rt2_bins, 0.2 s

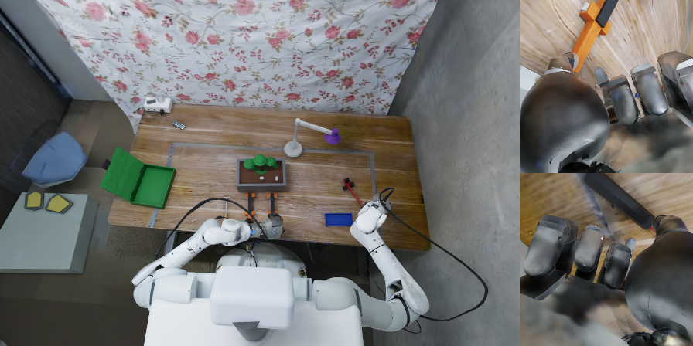R 449 -486 43, 26 23 -94, -46 88 9, 32, tips 30 -137 246, 30 -179 245, 29 -143 144, 51 -139 138, 63 -149 117. L 339 -53 50, 59 2 -81, 14 -99 8, 30, tips -44 149 229, -42 188 229, -14 157 133, 6 159 130, 24 168 117. Camera -83 -30 1392, 45 3 -89, 4 -100 -1

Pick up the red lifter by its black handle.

0 128 129 119 128 128 128 162 128 128 128 128 128 128 128 128 128 128 128 128 128 128 128 128 128 128 128 128 128 168 128 128 128 128 128 128 128 128 128 128 128 128 128 128 128
